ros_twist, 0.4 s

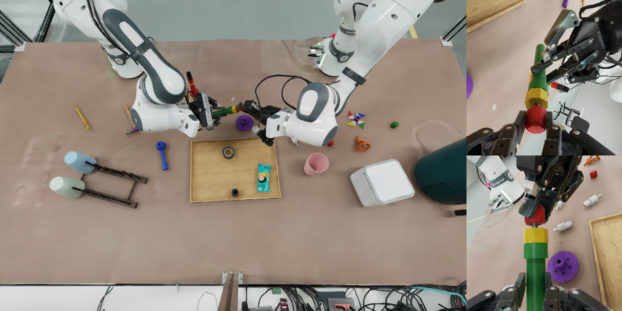R 358 -32 154, -42 69 -59, 89 18 -43, 24. L 361 52 197, -57 -70 -43, -3 -50 86, 26. Camera 829 28 933, -34 -2 -94, 0 100 -2

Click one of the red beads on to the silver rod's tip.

right_twist: {linear: {x: 0.001, y: 0.001, z: 0.001}, angular: {x: 0.00, y: 0.00, z: 0.00}}
right_gripper: {position: 0.000}
left_twist: {linear: {x: 0.000, y: 0.001, z: 0.000}, angular: {x: 0.00, y: 0.00, z: 0.00}}
left_gripper: {position: 0.038}
